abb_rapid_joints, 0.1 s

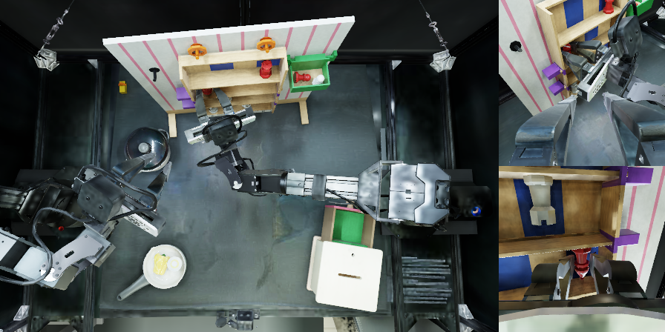R joints -7 32 -5 -108 69 122, 244 81 246, 93 36 10, -36 93 0, 18. L joints -23 -24 26 66 80 -87, 76 151 338, 77 -50 -40, -55 -84 -1, 26. Camera 15 -2 855, 11 -1 -99, 0 -100 1
T_ROB_R: MoveAbsJ [-6.6,31.8,-5.1,-108.2,69.1,122.3], vmax, fine, tool0;
T_ROB_R: g_MoveTo 17.6;
T_ROB_L: MoveAbsJ [-23.3,-23.9,25.9,66.3,80.3,-87.3], vmax, fine, tool0;
T_ROB_L: g_MoveTo 25.7;

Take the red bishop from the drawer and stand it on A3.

T_ROB_R: MoveAbsJ [-6.6,31.8,-5.2,-108.2,69.1,122.3], vmax, fine, tool0;
T_ROB_R: g_MoveTo 0.0;
T_ROB_L: g_MoveTo 24.7;
